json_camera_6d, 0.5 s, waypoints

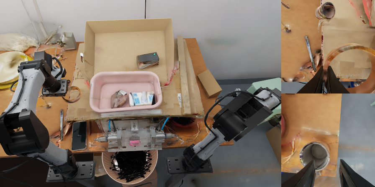R 467 102 873, -11 26 96, 99 -6 13, 41. L -371 2 825, 0 36 93, 100 -7 3, 8. Camera 910, 0 -57 -82
{"right": {"position": [0.467, 0.102, 0.873], "rotation": [-0.090, -0.963, 0.256, 0.990, -0.059, 0.128], "gripper": 0.041}, "left": {"position": [-0.371, 0.002, 0.825], "rotation": [-0.072, -0.930, 0.359, 0.997, -0.066, 0.029], "gripper": 0.008}}

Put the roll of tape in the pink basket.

{"right": {"position": [0.467, 0.102, 0.873], "rotation": [-0.090, -0.963, 0.256, 0.990, -0.058, 0.128], "gripper": 0.040}, "left": {"position": [-0.196, -0.032, 0.799], "rotation": [0.196, -0.948, 0.250, 0.978, 0.169, -0.126], "gripper": 0.000}}
